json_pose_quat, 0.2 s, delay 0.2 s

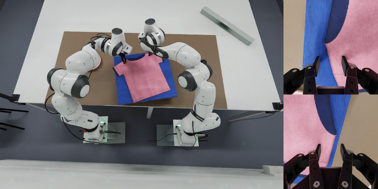R 627 -52 111, -1 -1 -100, 93 37 -1, 49. L 538 169 111, 0 0 -100, -93 -37 0, 50. Camera -146 -24 1179, 33 2 -94, 4 -100 0
{"right": {"position": [0.627, -0.052, 0.111], "rotation": [0.001, -0.559, -0.829, 0.007], "gripper": 0.049}, "left": {"position": [0.538, 0.169, 0.111], "rotation": [0.000, 0.828, -0.560, -0.002], "gripper": 0.050}}

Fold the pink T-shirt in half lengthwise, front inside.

{"right": {"position": [0.629, -0.050, 0.104], "rotation": [-0.001, -0.559, -0.829, 0.000], "gripper": 0.000}, "left": {"position": [0.539, 0.168, 0.104], "gripper": 0.000}}
